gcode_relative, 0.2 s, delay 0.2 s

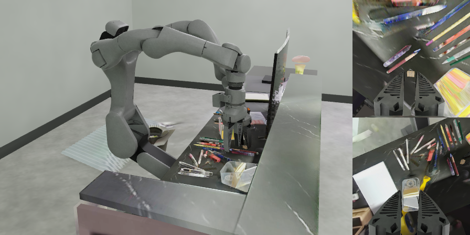R 335 -256 161, 0 0 -100, 41 91 1, 60. L 342 87 24, 21 15 -97, -78 63 -7, 40. Base. Camera 572 -1674 797, -30 89 -34, 95 32 0

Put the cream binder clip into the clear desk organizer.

T1 G91 G1 X0.0 Y0.0 Z0.0 A0.0 B0.0 C0.0 S61.7
T2 G91 G1 X2.0 Y1.4 Z1.0 A0.2 B-0.1 C0.0 S26.1
